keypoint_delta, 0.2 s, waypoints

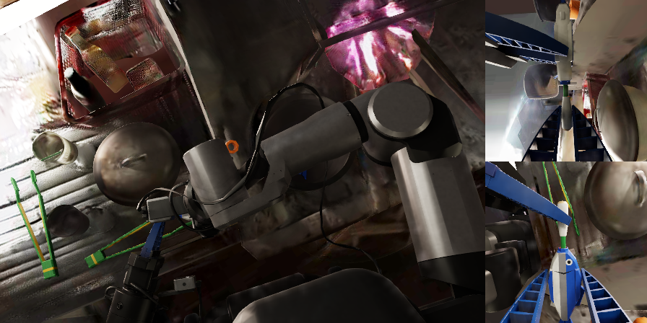R -92 878 79, -24 97 -4, -18 0 98, 46. L -173 886 61, 26 0 97, 1 100 0, 13. Camera 1001, 0 98 20, 100 0 0

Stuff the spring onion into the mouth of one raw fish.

R490500498493500543509500456 L511500502500487499500513499
